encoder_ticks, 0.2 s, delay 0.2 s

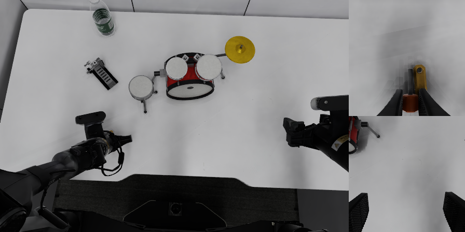R joints 10 60 -55 0 55 0, 268 -265 274, 56 11 -82, 16 -99 -2, 76. L joints -32 92 -27 44 20 -87, 239 230 23, 30 7 -95, 28 -96 2, 15. Camera 100 16 864, 27 2 -96, 6 -100 0
2162,2733,1422,2048,2674,2048,76,1689,3090,1740,2554,2273,1061,15

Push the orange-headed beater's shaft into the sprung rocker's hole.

2162,2733,1422,2048,2674,2048,75,1747,3024,1679,2266,2379,1284,0
